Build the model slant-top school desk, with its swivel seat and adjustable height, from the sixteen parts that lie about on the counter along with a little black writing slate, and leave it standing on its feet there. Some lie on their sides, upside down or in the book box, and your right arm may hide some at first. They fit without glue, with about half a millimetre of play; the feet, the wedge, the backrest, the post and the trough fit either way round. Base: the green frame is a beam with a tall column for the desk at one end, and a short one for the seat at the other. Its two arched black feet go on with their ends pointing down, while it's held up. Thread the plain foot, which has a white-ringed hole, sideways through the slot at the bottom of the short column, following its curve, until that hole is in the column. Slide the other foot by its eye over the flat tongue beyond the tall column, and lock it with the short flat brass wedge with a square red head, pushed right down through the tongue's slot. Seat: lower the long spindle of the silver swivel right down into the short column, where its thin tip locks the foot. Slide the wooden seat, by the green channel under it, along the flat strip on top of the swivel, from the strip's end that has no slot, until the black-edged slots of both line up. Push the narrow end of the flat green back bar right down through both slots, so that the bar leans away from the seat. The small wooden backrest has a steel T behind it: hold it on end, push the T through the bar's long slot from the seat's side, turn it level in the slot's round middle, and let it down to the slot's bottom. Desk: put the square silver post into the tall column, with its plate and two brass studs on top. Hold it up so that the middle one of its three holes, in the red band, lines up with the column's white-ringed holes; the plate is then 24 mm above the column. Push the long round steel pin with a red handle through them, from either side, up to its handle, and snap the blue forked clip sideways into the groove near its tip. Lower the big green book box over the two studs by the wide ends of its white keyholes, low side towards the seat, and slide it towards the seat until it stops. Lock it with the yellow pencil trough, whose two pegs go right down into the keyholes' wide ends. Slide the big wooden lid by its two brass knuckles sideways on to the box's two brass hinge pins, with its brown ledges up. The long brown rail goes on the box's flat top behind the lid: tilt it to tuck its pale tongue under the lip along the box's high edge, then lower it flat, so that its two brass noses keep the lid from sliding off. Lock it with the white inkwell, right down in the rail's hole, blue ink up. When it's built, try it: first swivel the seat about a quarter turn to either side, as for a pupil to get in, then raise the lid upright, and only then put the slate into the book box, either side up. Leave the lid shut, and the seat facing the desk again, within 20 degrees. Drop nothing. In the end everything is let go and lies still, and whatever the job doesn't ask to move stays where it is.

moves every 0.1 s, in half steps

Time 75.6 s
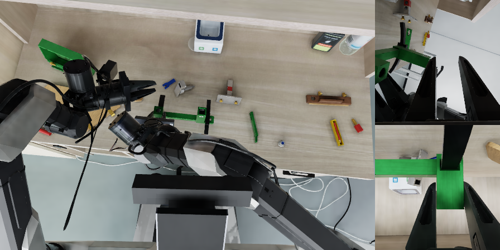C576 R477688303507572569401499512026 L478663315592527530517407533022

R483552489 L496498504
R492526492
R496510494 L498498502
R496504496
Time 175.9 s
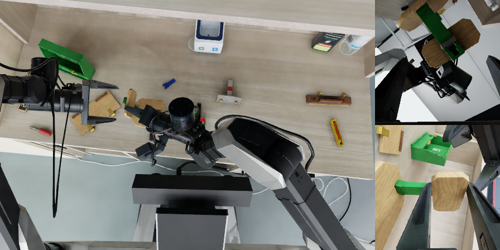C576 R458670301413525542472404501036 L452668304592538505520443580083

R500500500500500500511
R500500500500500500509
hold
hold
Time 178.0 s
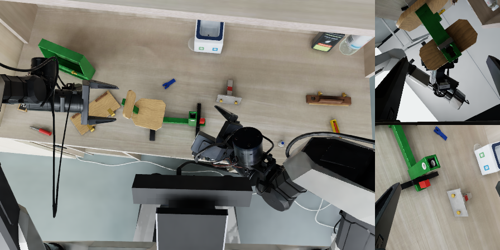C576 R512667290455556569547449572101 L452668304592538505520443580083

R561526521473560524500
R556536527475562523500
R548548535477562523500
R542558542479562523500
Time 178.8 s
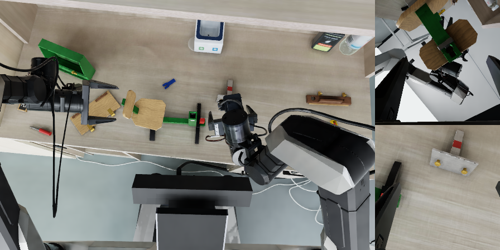C576 R529685306499565576599493507101 L452668304592538505520443580083

R513562545497548516500
R508548536501534512500
R507530522500520506500
R505520512500510502500
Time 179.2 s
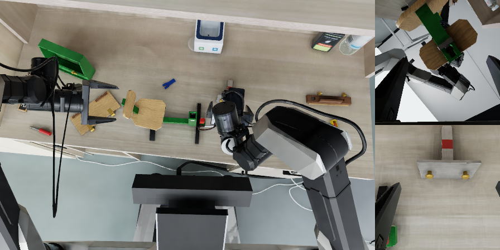C576 R530693312510566574599500487101 L452668304592538505520443580083

R502510504
R502504504
hold
hold
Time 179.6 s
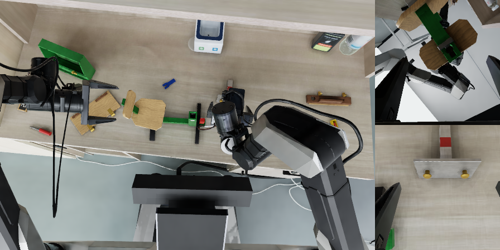C576 R531695312511566574599500485101 L452668304592538505520443580083

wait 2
R501508510
R499518518498500500500
R503530526
R504536530
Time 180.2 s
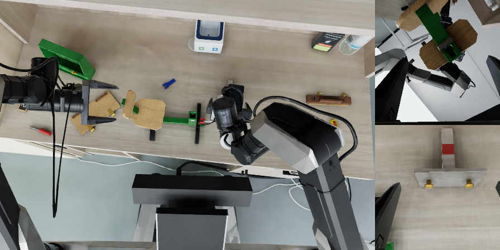C576 R531697316511566574599501485101 L452668304592538505520443580083

R505534526
R503528520
R503518514
R501512510
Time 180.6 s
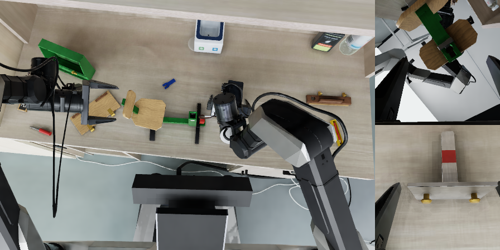C576 R532702320511566574599501484101 L452668304592538505520443580083

R500508504
R498504502
R500502500500498502460
R500502502500498502460
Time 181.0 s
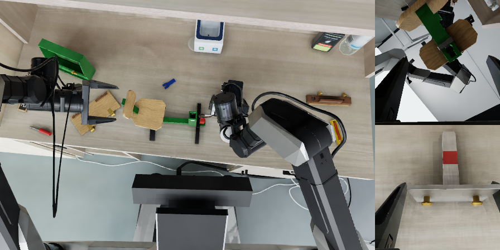C576 R532702321511566574599501485082 L452668304592538505520443580083

R500502500500500500460
R500502498498500500460
R500502498498500500460
R500502498498500500460
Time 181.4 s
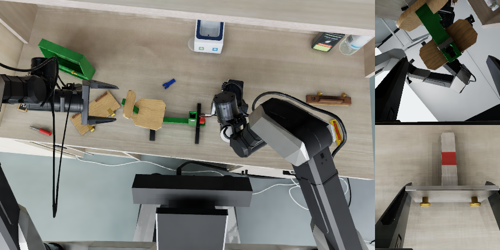C576 R532702321511566574599501485076 L452668304592538505520443580083

R500492498
R500482498
R500464500
R498452502
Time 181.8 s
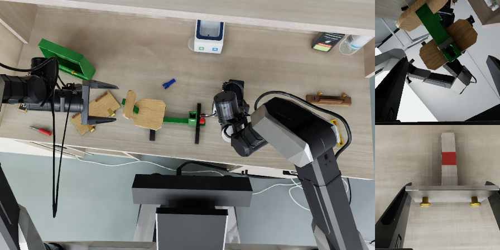C576 R533701320512569572599499485076 L452668304592538505520443580083

R496456506
R496470508506500502490
R494486504
R496492502
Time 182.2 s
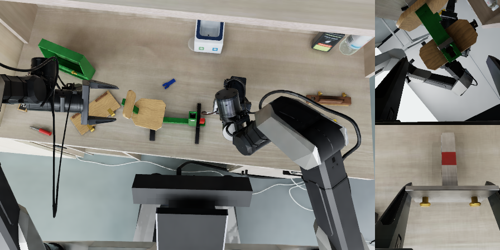C576 R533697320511568573599500485076 L452668304592538505520443580083

R494492502
R494492502
R496492502
R498494502
R500496502
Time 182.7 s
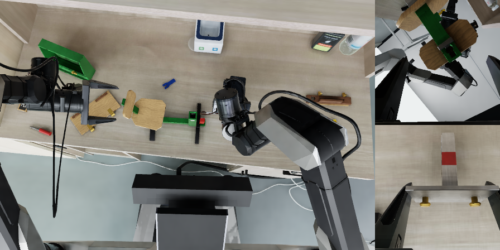C576 R532697321511567573599500485076 L452668304592538505520443580083

hold
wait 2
R492476494493512510490
R483454487483524521490
R465414488478534533490
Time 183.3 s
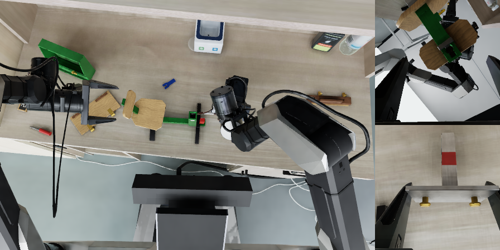C576 R531694317514576564596507472076 L452668304592538505520443580083

R457388490474542543490
R455386488472542546490
R457394486472542544490
R459412482470544544490
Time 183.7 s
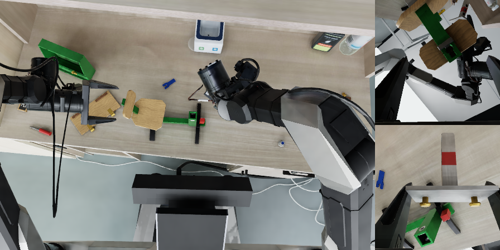C576 R523675313505590543575525439076 L452668304592538505520443580083

R459426480468544542490
R459440480468542542490
R459452480468542542490
R461468478468544542490
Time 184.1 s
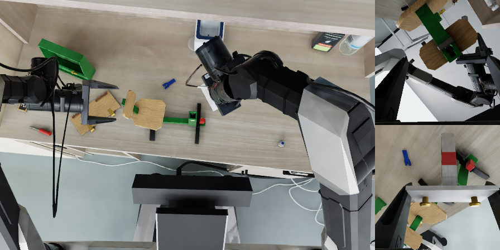C576 R514662308486596524542528414076 L452668304592538505520443580083

R463480476466544542490
R465492476466542542490
R469496478466544542490
R471506478466544540490
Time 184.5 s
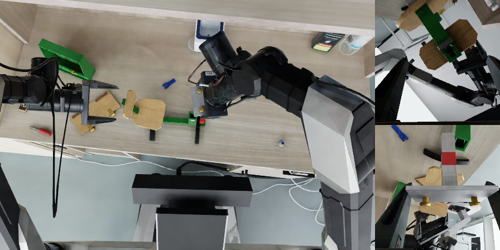C576 R505661302461592509506512401076 L452668304592538505520443580083

R471506478468540538490
R481516487481524521490
R494524496492508506490
R498520500
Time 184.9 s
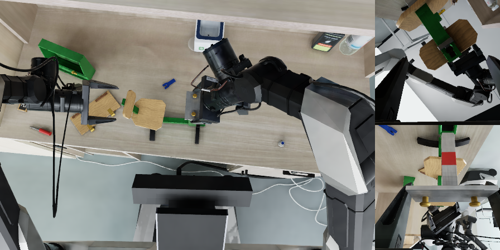C576 R502663300451587505491501400076 L452668304592538505520443580083

R500518500
R502512500
R502510500
R502508502
